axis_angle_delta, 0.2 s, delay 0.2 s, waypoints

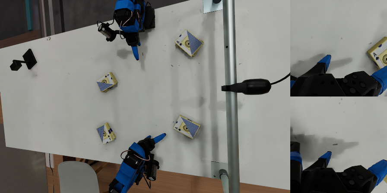R 2 -194 60, 1 39 -92, -20 91 38, 86. L -59 187 53, -10 -24 -97, -87 -45 20, 89. Camera -251 -32 645, 36 7 -93, -93 -1 -36

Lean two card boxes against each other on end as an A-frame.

right position: -3.5 2.7 0.3; rotation: -0.18 -0.21 0.96 26.1; gripper: 8.5
left position: -2.5 -2.4 2.1; rotation: 0.36 -0.30 -0.88 27.9; gripper: 8.8
